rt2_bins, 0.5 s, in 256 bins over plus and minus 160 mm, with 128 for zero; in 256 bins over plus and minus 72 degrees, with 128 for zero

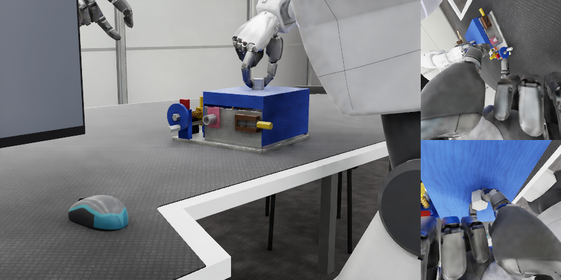R 361 -55 139, 2 0 -100, -42 -91 0, 25, tips -51 -80 195, -49 -113 196, -28 -79 94, -8 -80 88, 11 -86 81. L 412 305 264, -43 -50 -75, 87 0 -49, 33, tips -50 78 191, -49 121 192, -26 85 90, -5 87 85, 13 92 75. Camera -397 926 251, 67 -72 -20, -73 -68 0

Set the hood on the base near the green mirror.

0 128 128 124 128 128 128 224 128 128 128 128 128 128 128 128 128 128 128 128 128 128 128 128 128 128 128 128 128 160 128 128 128 128 128 128 128 128 128 128 128 128 128 128 128
